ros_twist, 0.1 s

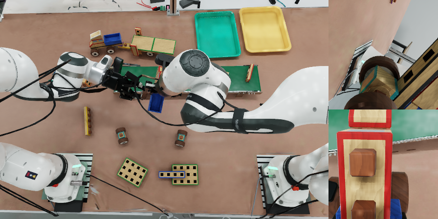R 285 61 298, 19 32 -93, -11 -93 -34, 53. L 305 128 255, -32 -91 -24, 38 -36 85, 52. Camera -22 4 1024, 31 4 -95, 1 -100 -4

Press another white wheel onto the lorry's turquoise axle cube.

right_twist: {linear: {x: 0.000, y: 0.000, z: 0.000}, angular: {x: 0.00, y: 0.00, z: 0.00}}
right_gripper: {position: 0.012}
left_twist: {linear: {x: 0.000, y: 0.000, z: 0.000}, angular: {x: 0.00, y: 0.00, z: 0.00}}
left_gripper: {position: 0.012}
